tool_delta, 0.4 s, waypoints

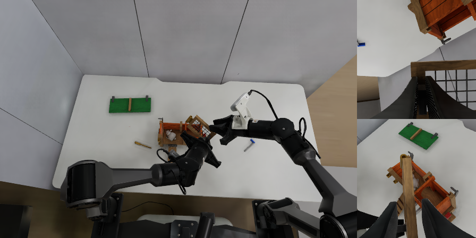R 132 686 290, -76 57 32, 56 34 75, 24. L 103 745 252, 34 69 64, -75 -21 63, 8. Camera 968, 1 91 42, 100 -1 0

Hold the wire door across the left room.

R500500500500500500501 L495499498500498500493
